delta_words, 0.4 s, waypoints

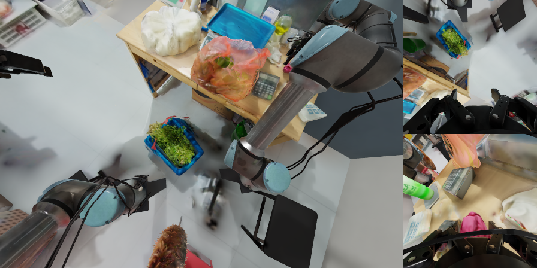R 570 610 598, -23 88 -43, -19 39 90, 82. L -417 304 241, -7 88 48, -99 -1 -13, 88. Camera 650, 6 96 28, 100 -6 0

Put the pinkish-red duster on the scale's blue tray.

R right 1 up 1 near 1 tipaway 0 close 59
